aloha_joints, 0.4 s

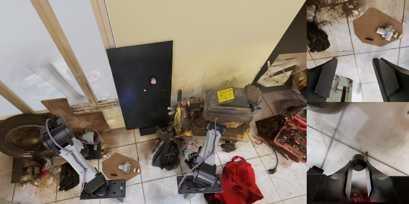R joints -25 190 58 50 -16 -62, 168 -287 75, 23 20 -95, 62 -78 -1, 26. L joints 35 122 26 25 14 33, 215 354 324, 40 -1 -92, 0 -100 1, 86. Camera -148 -25 1443, 54 -1 -84, -5 -100 -2
[0.615, 2.131, 0.456, 0.445, 0.240, 0.569, 0.99, -0.428, 3.319, 1.017, 0.864, -0.278, -1.078, 0.30]

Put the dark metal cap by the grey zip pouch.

[0.615, 2.130, 0.456, 0.445, 0.240, 0.569, 1.00, -0.273, 3.347, 0.981, 0.965, -0.260, -0.957, 0.00]
